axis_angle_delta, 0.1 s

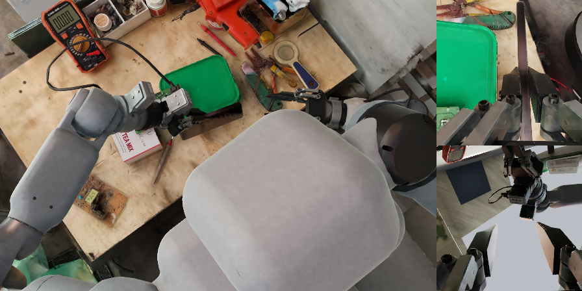R 191 -190 238, 68 73 9, -73 65 22, 41. L 274 -76 138, -34 -64 -69, -94 27 22, 9. Camera 52 57 1368, 12 -9 -99, -61 -79 0

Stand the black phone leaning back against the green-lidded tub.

right position: 0.0 0.0 0.0; gripper: 4.2
left position: -0.2 -0.3 -2.2; rotation: 0.13 0.90 0.42 1.0; gripper: 0.0
